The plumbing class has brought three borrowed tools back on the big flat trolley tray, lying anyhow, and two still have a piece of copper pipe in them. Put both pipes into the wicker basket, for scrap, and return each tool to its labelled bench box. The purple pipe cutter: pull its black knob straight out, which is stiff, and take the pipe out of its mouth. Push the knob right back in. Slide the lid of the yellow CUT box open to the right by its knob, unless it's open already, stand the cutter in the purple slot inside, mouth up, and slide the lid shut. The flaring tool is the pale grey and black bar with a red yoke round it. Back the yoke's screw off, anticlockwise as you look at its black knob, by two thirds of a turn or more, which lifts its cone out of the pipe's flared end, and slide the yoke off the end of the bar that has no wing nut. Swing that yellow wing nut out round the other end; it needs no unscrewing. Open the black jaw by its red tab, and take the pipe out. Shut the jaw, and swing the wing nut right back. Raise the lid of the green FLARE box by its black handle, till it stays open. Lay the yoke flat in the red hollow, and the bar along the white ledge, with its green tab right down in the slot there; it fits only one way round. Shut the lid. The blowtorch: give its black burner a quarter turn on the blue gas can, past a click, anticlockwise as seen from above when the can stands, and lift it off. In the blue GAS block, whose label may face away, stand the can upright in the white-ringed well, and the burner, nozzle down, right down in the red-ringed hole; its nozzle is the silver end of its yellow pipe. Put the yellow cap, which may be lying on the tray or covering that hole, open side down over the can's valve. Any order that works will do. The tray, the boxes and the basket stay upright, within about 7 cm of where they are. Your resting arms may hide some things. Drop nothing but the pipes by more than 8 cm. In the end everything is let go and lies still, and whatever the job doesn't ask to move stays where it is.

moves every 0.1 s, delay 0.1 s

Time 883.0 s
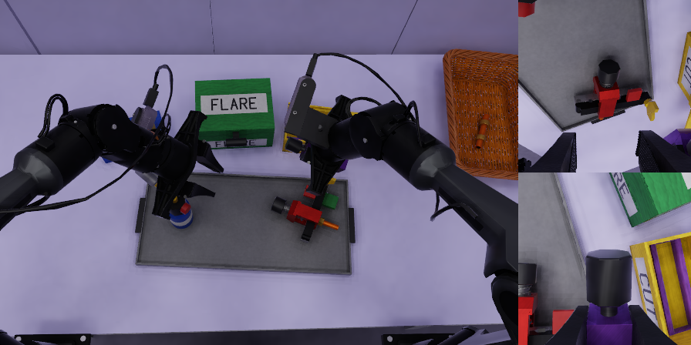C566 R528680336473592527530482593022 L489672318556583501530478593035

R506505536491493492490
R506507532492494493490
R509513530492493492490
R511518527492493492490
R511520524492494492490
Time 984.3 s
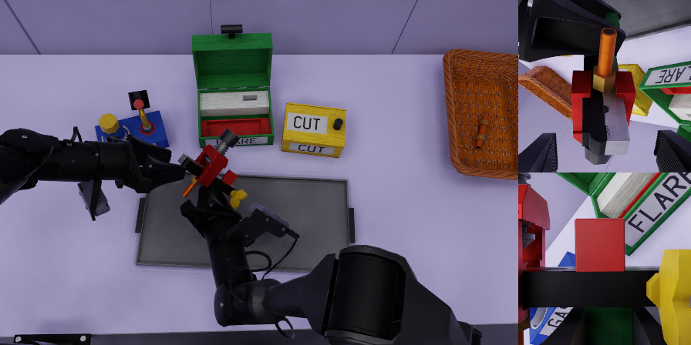C566 R486695323475535590563577488026 L473673325582554520450551570056

R497506495499497497490
R497506495499497496490
R497505495499497496490
R498503496499498497490
R499502498
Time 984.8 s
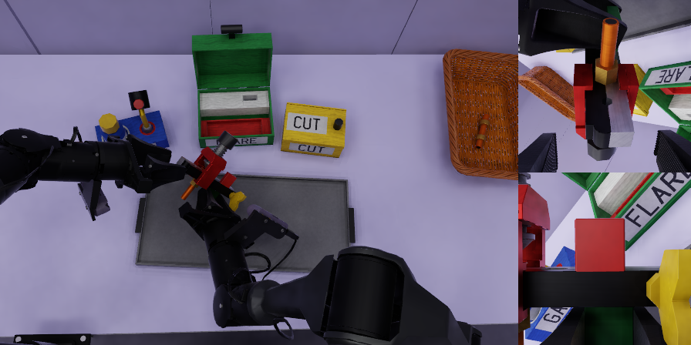C566 R485696322474537589565575488026 L473673325582554520450551570056

hold
hold
hold
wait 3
L506507499
L510514498500501499500
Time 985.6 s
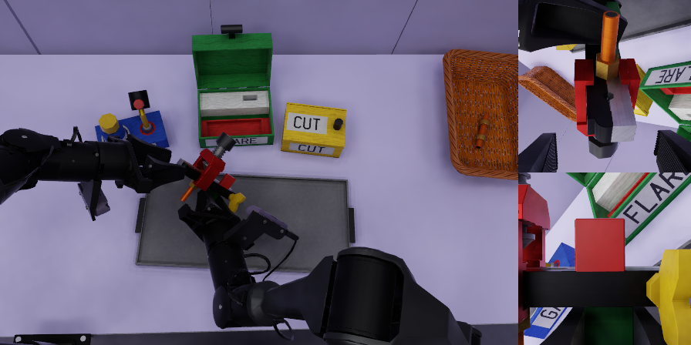C566 R485696321474537589566575488026 L473674325582554520450551570056

L512517497
L507514496
L506512496
L506512496
L506512496499500500500
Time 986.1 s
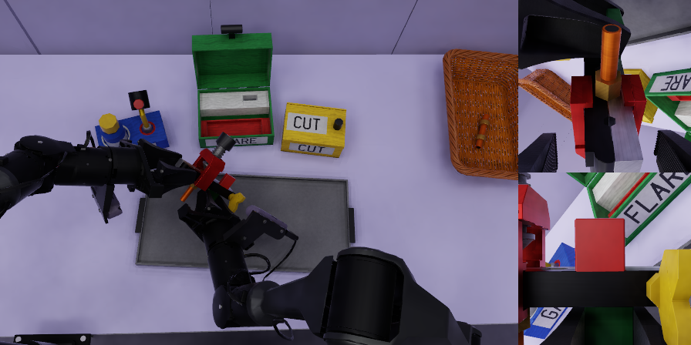C566 R485696321474537589565575488026 L477678325583552520451550571056

L505511496
L504510496499501499500
L504510496
L505511495
L504508495
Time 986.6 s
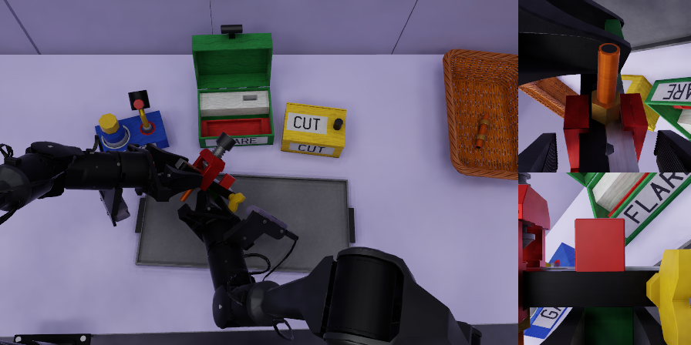C566 R485696321474537589565575488026 L479681325583552519452551572056

L502506496
L500504497
L499503496
L499503496
L499503496
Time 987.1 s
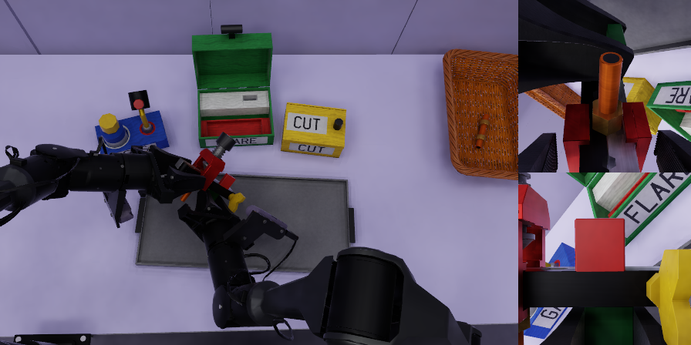C566 R485696321474537589565575488026 L480682325584551519452551572056

L500502497
L500501498
hold
hold
L500500500500500500460
